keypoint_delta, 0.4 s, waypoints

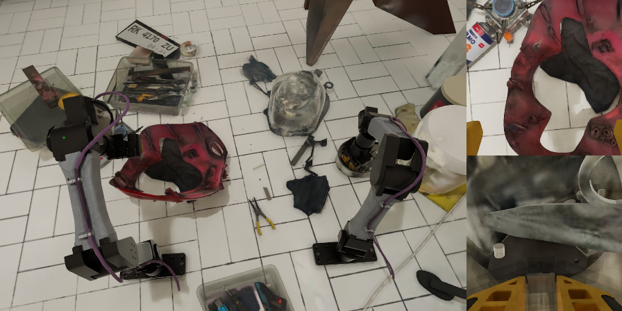R 425 942 510, -1 100 -3, 52 -2 -86, 18. L -338 674 416, -4 89 46, 100 0 10, 93. Camera 984, -1 87 50, 100 2 0

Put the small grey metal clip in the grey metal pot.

R501495503504500499498501508 L500500500505500500496500499
